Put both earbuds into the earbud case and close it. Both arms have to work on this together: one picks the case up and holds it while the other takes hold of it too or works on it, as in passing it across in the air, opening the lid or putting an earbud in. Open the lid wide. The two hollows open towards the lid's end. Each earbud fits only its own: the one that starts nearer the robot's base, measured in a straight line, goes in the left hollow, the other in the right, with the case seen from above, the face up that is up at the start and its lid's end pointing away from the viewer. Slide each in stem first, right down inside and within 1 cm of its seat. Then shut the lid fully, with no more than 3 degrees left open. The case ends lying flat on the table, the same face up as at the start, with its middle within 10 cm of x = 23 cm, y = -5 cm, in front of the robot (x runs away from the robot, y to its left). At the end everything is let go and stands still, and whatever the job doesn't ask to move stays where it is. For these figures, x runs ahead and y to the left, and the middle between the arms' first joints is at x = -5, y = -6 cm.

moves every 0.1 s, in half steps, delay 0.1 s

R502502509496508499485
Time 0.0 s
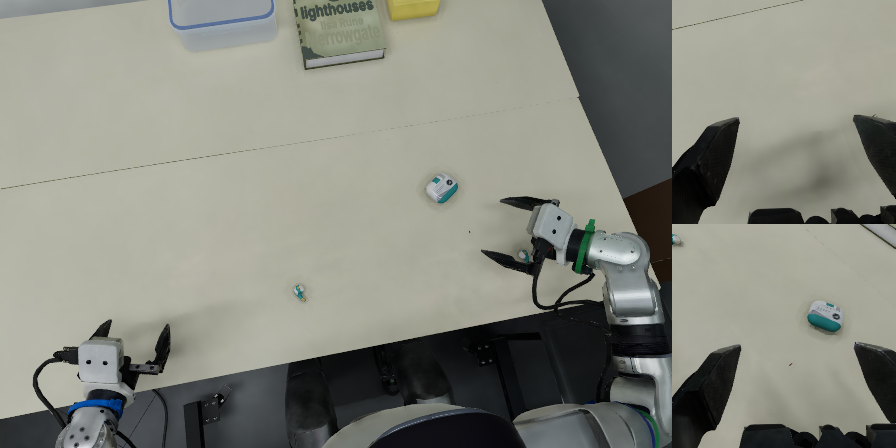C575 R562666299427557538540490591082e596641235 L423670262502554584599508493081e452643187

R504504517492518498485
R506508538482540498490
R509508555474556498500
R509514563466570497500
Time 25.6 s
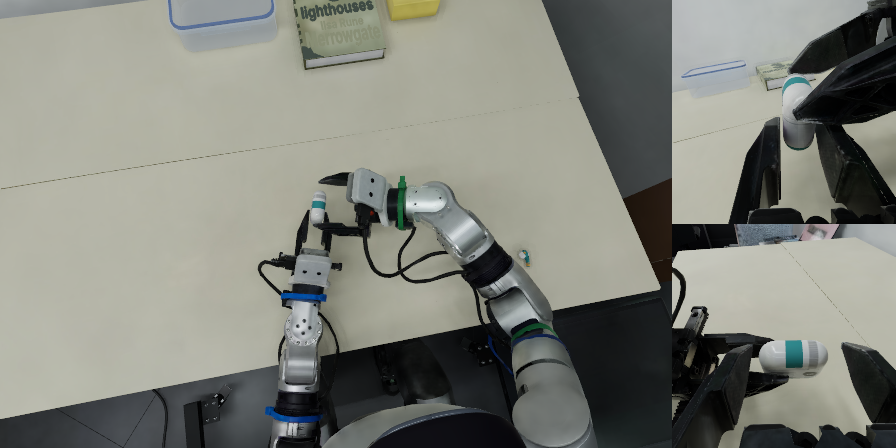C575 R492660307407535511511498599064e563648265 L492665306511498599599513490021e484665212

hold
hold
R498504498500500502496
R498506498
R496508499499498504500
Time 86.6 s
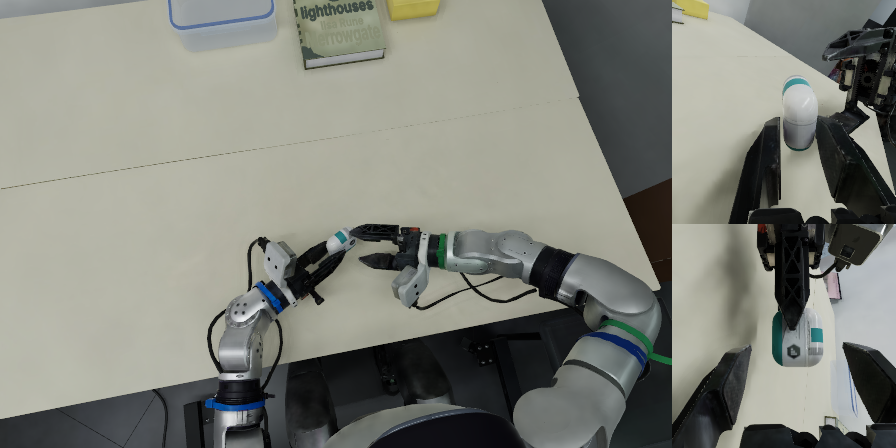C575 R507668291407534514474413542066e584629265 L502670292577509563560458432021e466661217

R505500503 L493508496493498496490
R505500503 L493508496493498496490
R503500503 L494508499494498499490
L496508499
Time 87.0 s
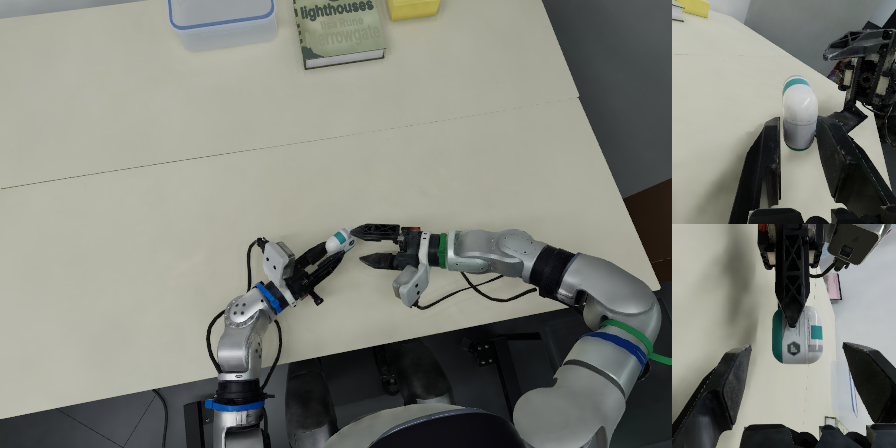C575 R507668292407534514474413542066e584629265 L502670292577509563560457433021e466661217

L496506499
L498504500
hold
hold
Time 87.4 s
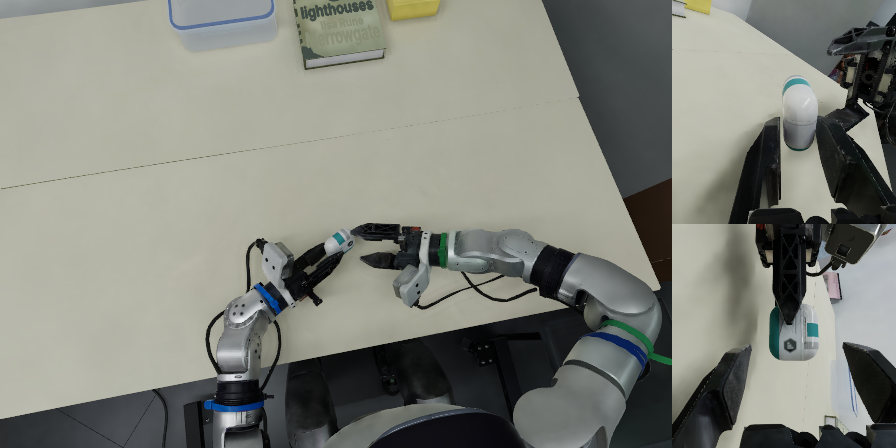C575 R508668292407534514474413542066e584629265 L501671292577510564560456434021e466661216

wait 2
R498502502500502500500
R493504503502504502500
R482510506503504505500
R473512502505502505500
R479514504505502503500
R485512505
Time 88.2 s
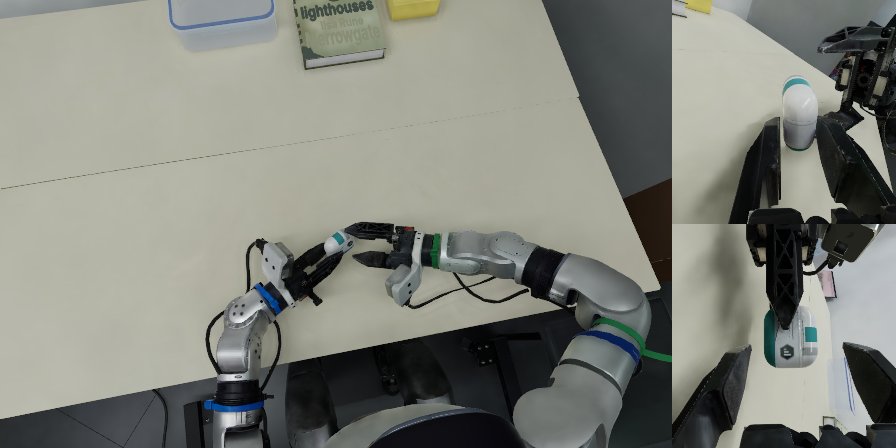C575 R505669293406531517478412541066e583631265 L501671292577510564561456434021e466661216

R485510503
R483510502502500498500
R483508502
R487506501
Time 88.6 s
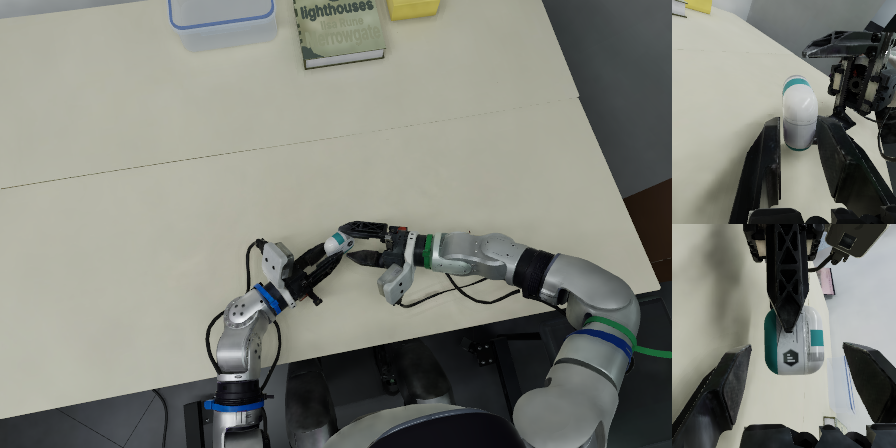C575 R502670294407530519479411541066e581633266 L501671292577510564561456434021e466661216

R487504501
R487504501
R488502499504498499494
R494502499504498499494
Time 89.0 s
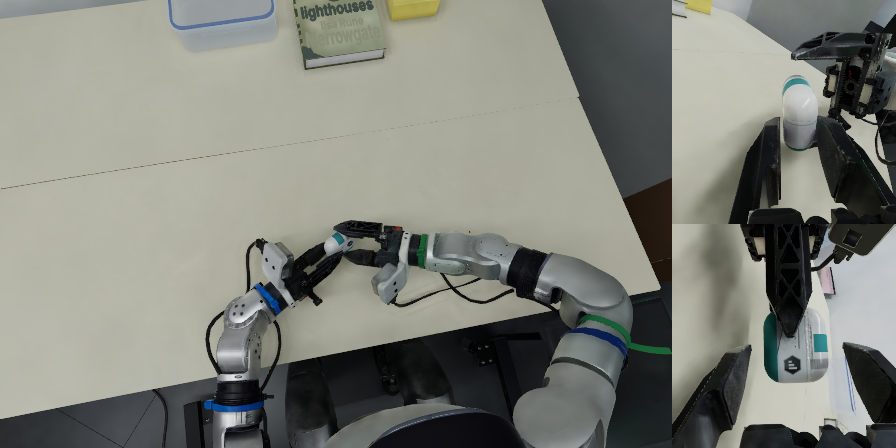C575 R500671294407531519479411541065e579634267 L501671292576510564561456434021e466661216

R497500497504498499488
R495500497502498500488
R495500497502498500488
R495500495502498500488
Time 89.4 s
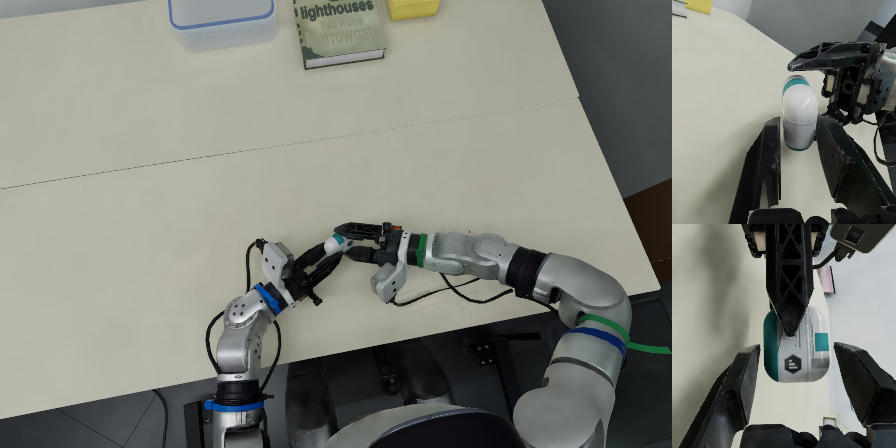C575 R500671295407531520479411541051e579634267 L501671292576510564561456434021e466661216

R498500498502498500488
R498498498500498500488
R498500498500498500494
R498500498500498500494
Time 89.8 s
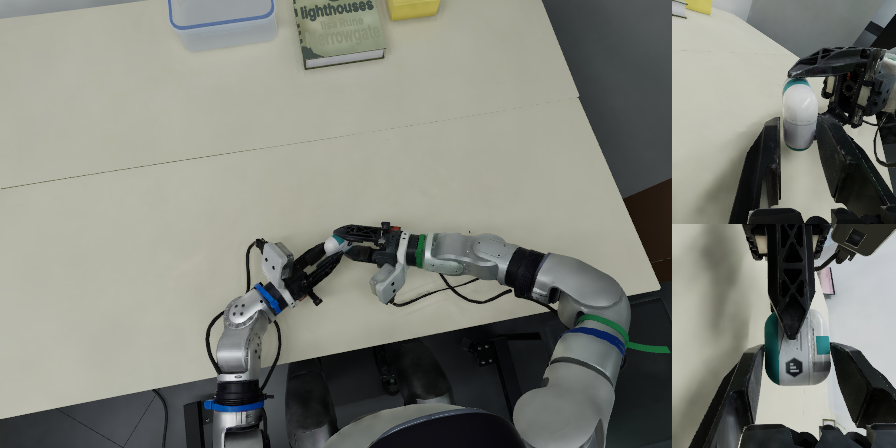C575 R500671294407530519479411540046e579634267 L501671292576509564561456434021e466661216

R498500498500500500494
R498498500500500500504
hold
hold
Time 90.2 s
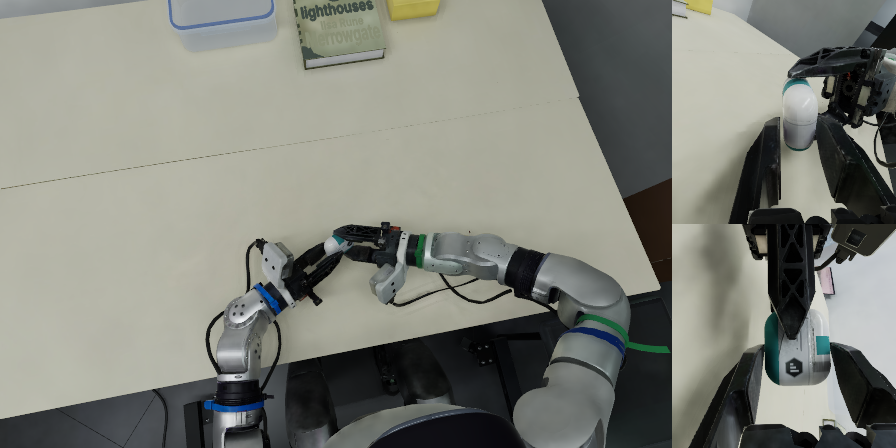C575 R500671294407530519479411540046e579634267 L501671292576510564561456434021e466661216

hold
L500500500500502500520
L500500500500502500520
L500500500500500500517
hold
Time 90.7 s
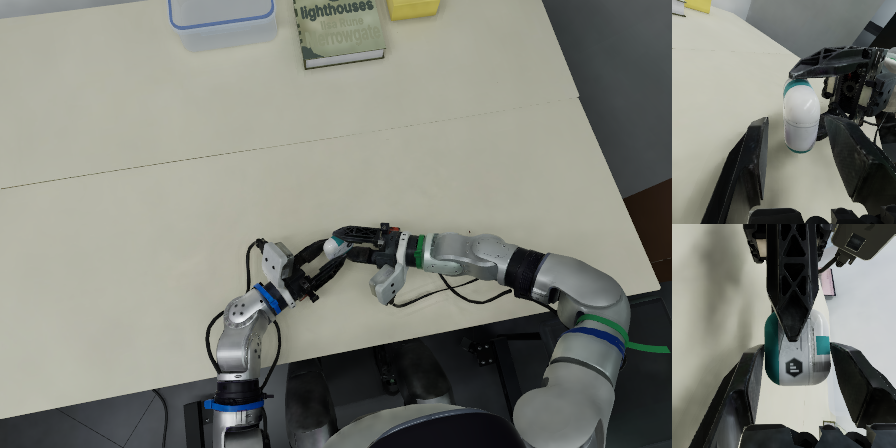C575 R500671294407531519479411540046e579634267 L501671292577510563560455434039e466661217

hold
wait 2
R502500502 L491498492
L485498486
R504506499484506490500 L461494473
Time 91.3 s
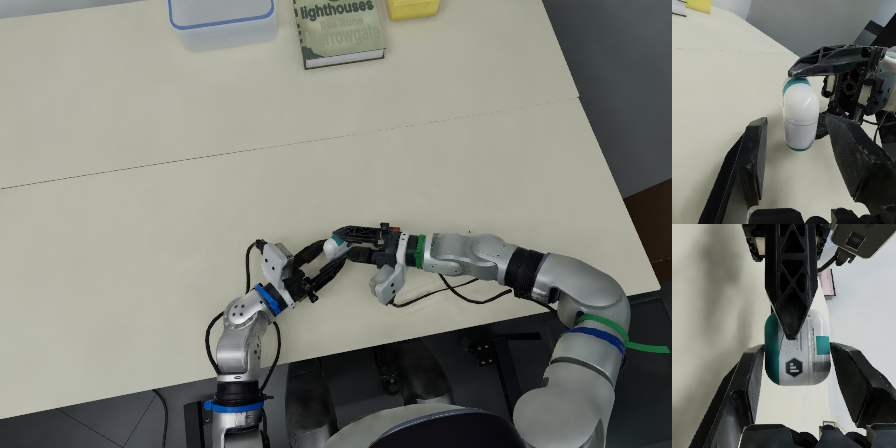C575 R500671294407531519479411540046e579634267 L500672291576511564561456434040e465661215

R509512496467512481500 L444490463500498500500
R514516491443522469500 L419488456498490510500
R517522485428528462500 L405486457497482516500
R520528482419530456500 L396484461497476522500
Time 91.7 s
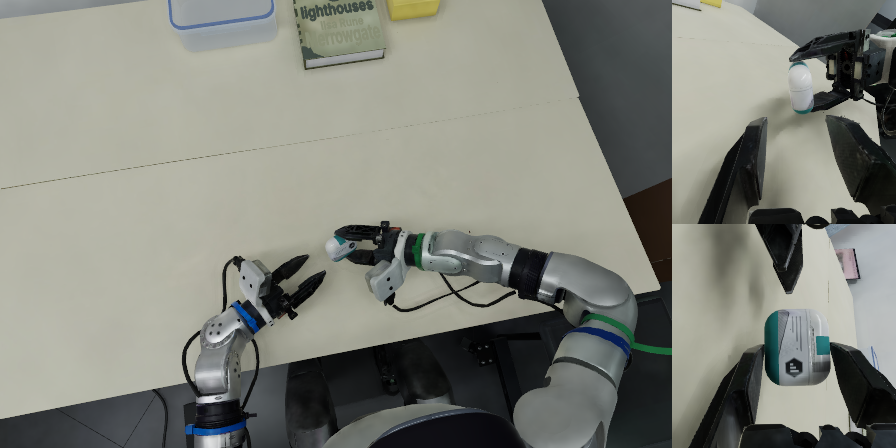C575 R501673294413546518472424559046e580632267 L490672284574515565565457437040e461659209

R521530480418530456500 L394486469497472524500
R525536481418532456500 L416488480500478520500
R524536476416532455500 L439488489499484514500
R522540482428528462500 L466490497501490506500
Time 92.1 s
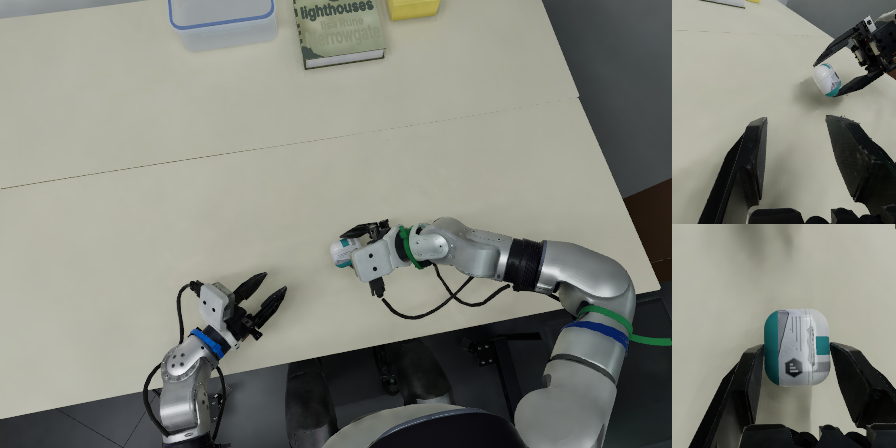C575 R504678291431573503470467590046e576628271 L475671279563526573577465447040e457654200

R521542488442524467500e460516514 L480494498501494504500
R515536495465516480500e477522503 L488496499
R510526502484508490500 L490498500
R509516504495504497500 L490498500
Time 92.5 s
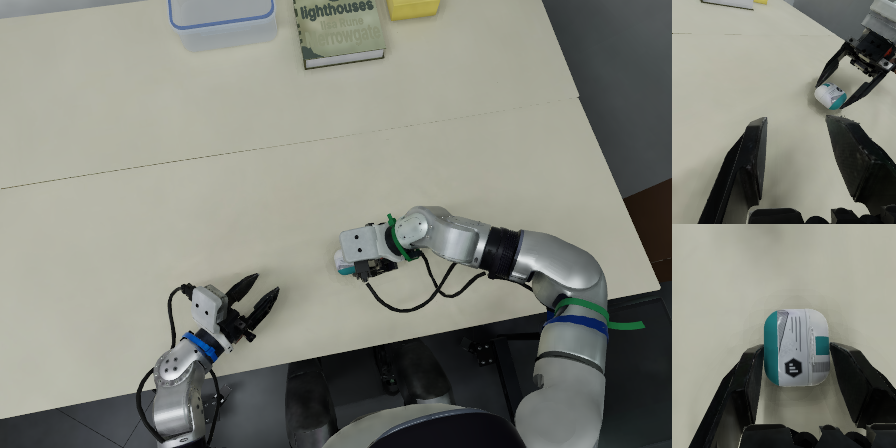C575 R506684288444582487478501598046e570630273 L473671278560528575579467449040e456653199

R503508503 L490498500
L492500500
L496500501
hold
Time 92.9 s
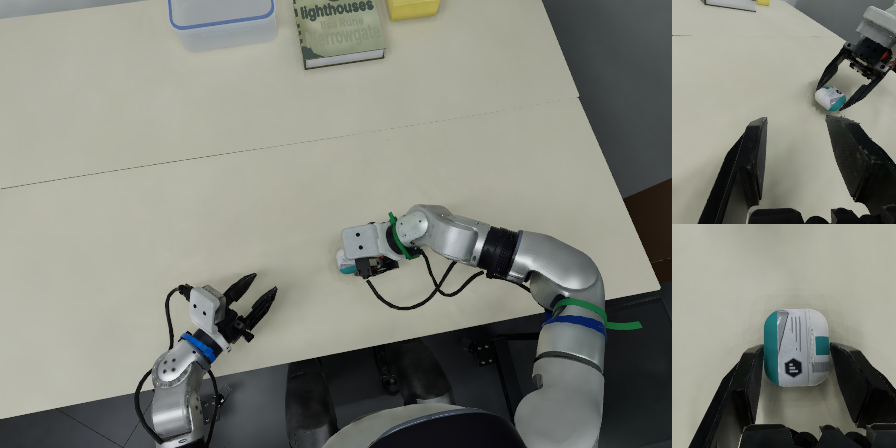C575 R507685289445582486480502598046e570630273 L472670278560528575580467449040e456653199

hold
hold
hold
hold
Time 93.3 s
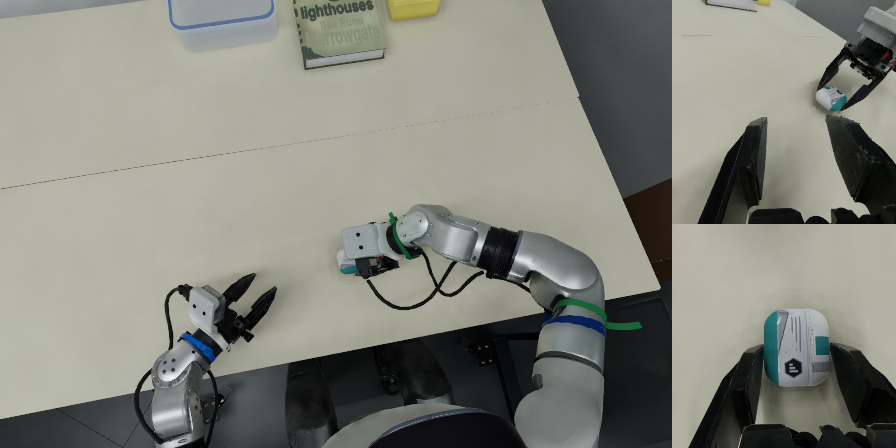C575 R507686289445582486479503598046e570631273 L472671278559528576580467449040e456653199

R500504498
R500506498
R500510500
R500512502
R502514500
R502516500
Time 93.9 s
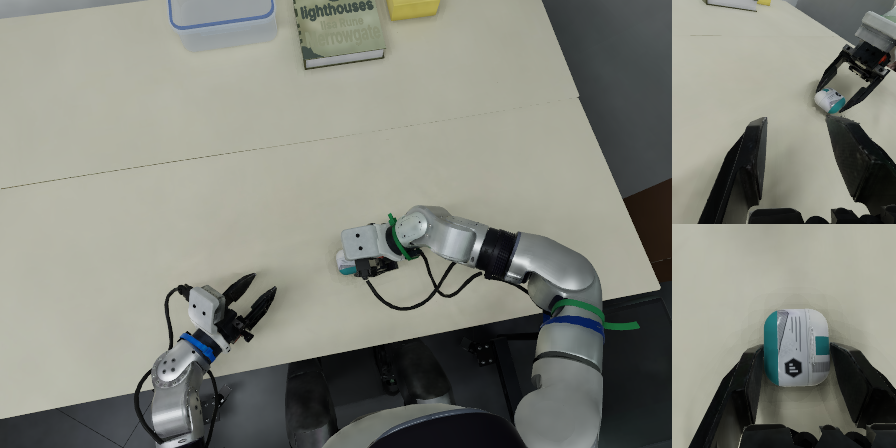C575 R507687289444582486479503598046e569632273 L472671278559528576580467449040e456653199

R502516498
R502516498
R507514497
R509512498
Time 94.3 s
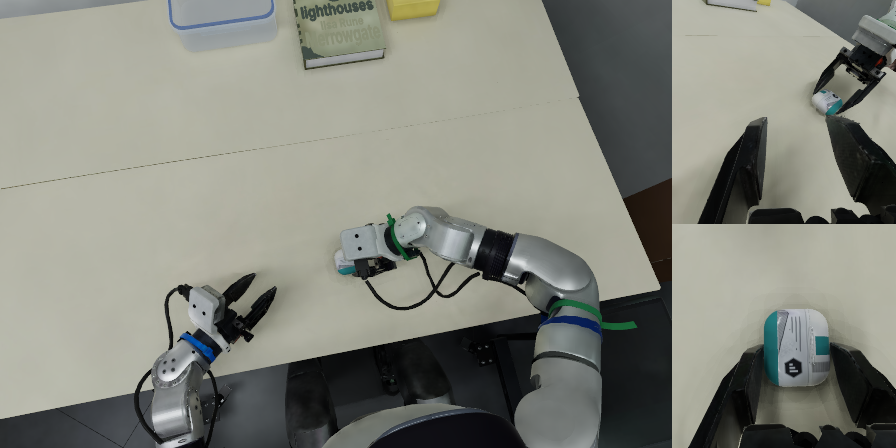C575 R506688289443581486479502598046e569632273 L472671278559528576580467449040e456653199

R500500500500500500500
hold
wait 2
R500502500500500500519
R500502500500500500519
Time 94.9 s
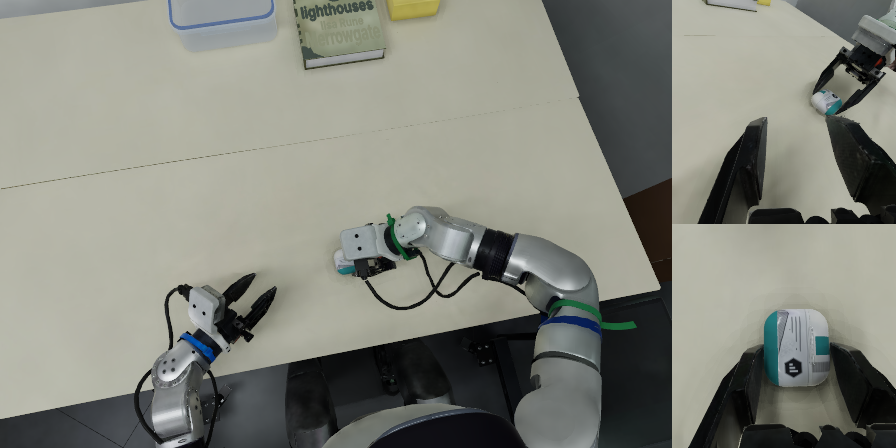C575 R506688289443581486479501598048e569633273 L472671278559528576580467449040e456653199

R500502498500500500514
hold
hold
hold
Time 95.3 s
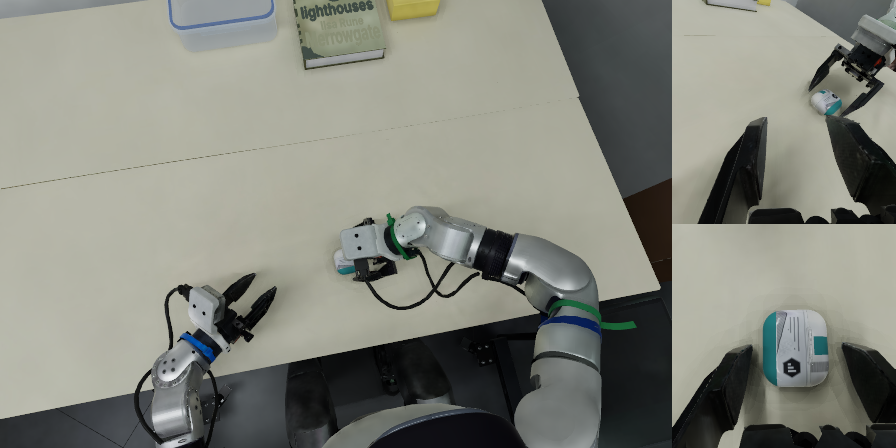C575 R506688289443581487479501598064e569632273 L472671278559528576580467449040e456653199

hold
R506490501
R512480503
R523456505
R527432508
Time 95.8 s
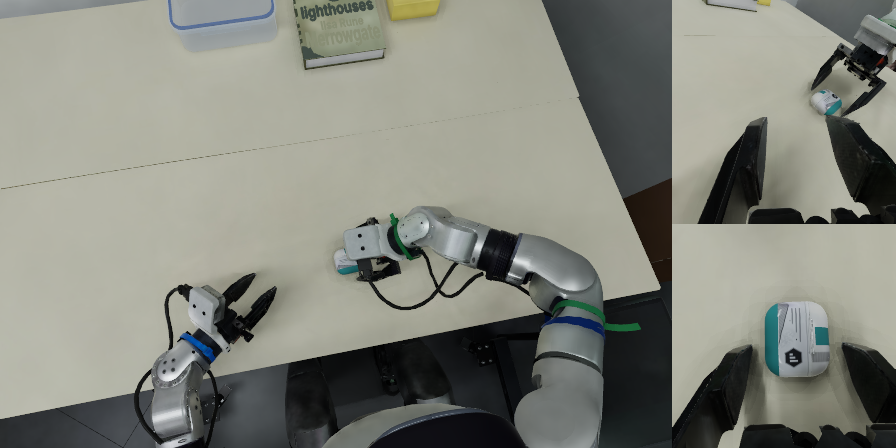C575 R508687289444582487479501598064e571631272 L472671278559528576580467449040e456653199

R541412511
R549406511
R541422509
R526442504
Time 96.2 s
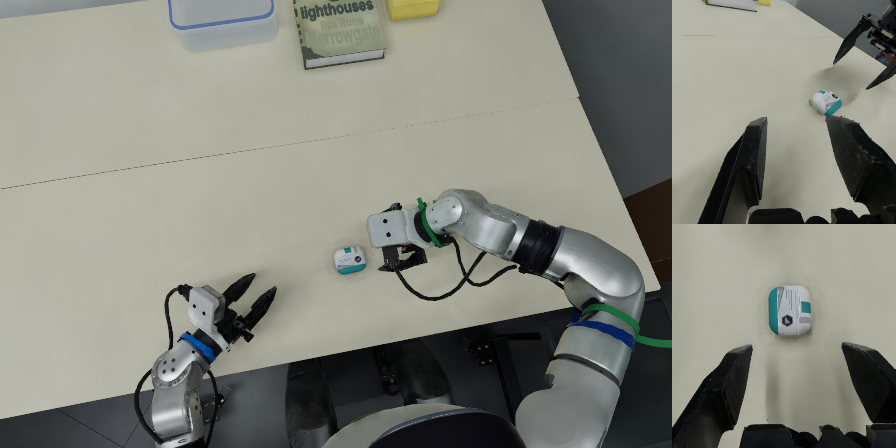C575 R517674292444582488480501598064e578623271 L472671278559528576580467449040e456653199

R508466502
R501480504
R495488503
R495490503
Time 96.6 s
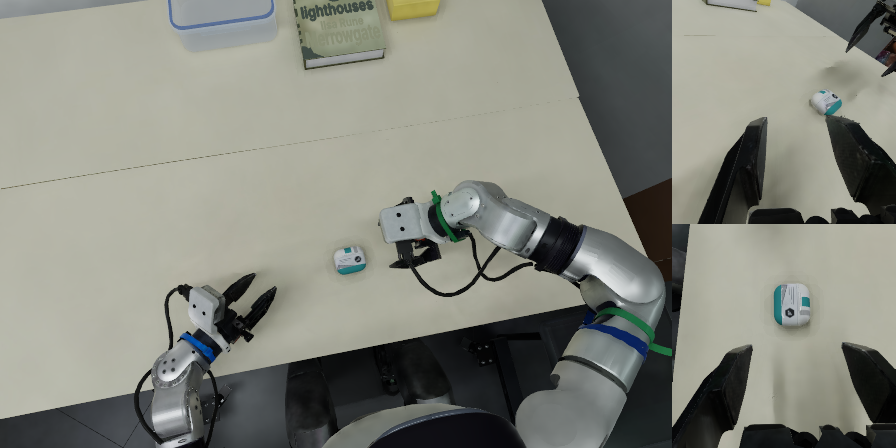C575 R520669292444582486479502598064e580620270 L472671278559528576580467449040e456653199

R495490503
R495490503
R497492503
R499494504
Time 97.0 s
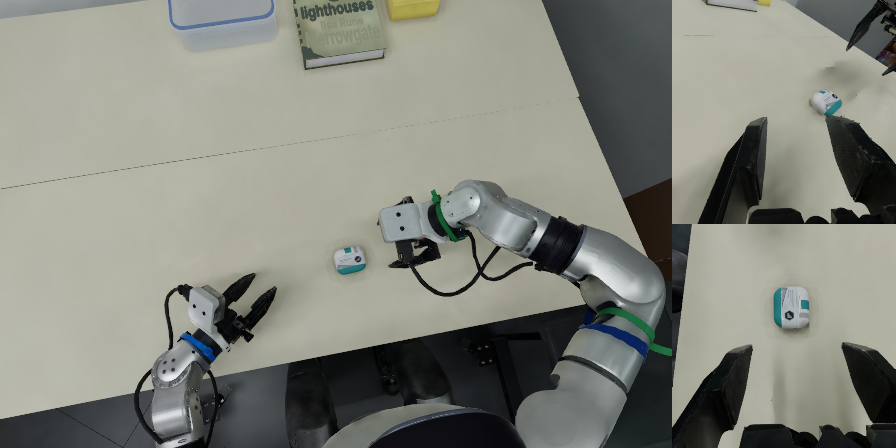C575 R519669292443581487479501598064e580620270 L472671278559528576580467449040e456653199

hold
hold
hold
hold
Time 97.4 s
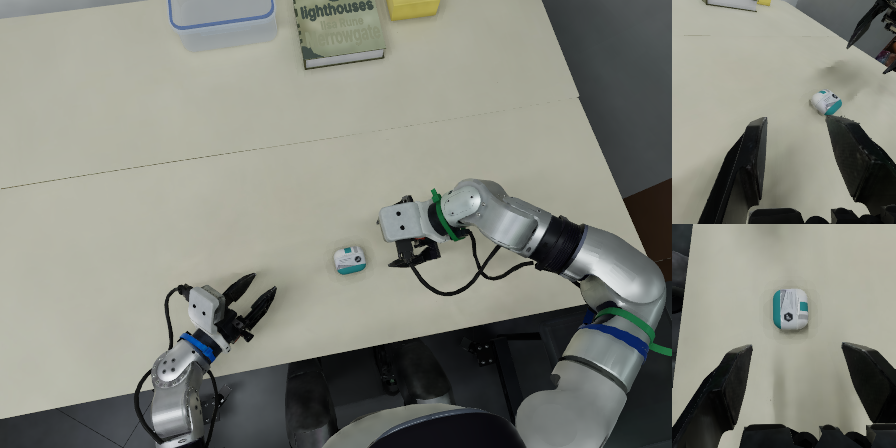C575 R519668292443581487478501598064e580620270 L472671278559528576580467449040e456653199

hold
hold
hold
hold
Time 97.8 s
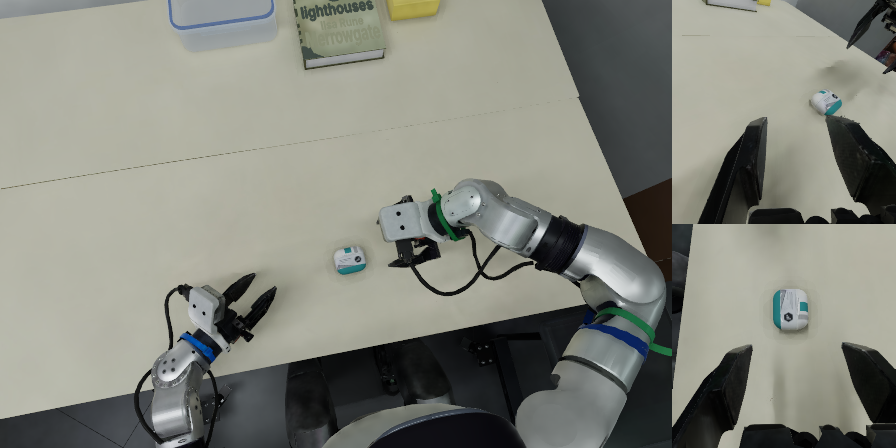C575 R519668292443581487478501598064e580620270 L472671278559528576580467449040e456653199

hold
hold
hold
hold
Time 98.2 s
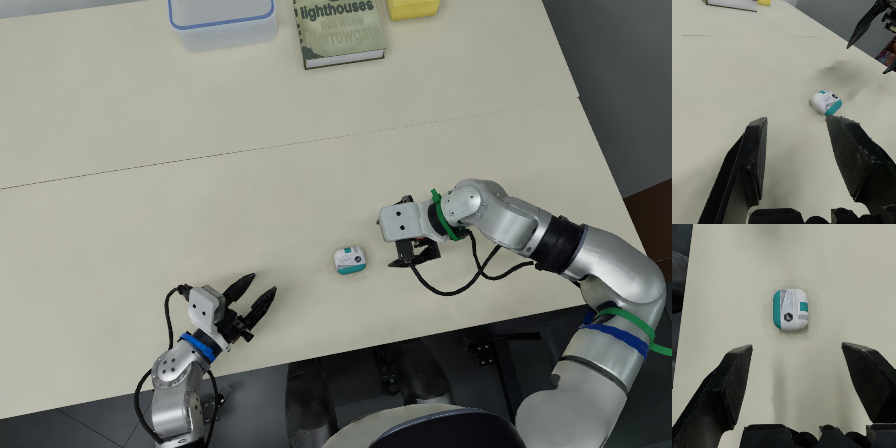C575 R519668292443581487478501598064e580620270 L472671278559528576580467449040e456653199

hold
hold
hold
hold
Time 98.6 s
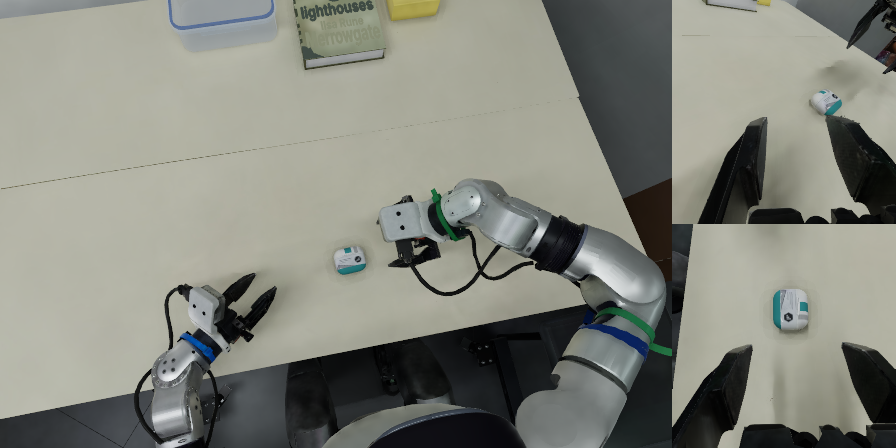C575 R519668292443581487478501598064e580620270 L472671278559528576580467449040e456653199

done
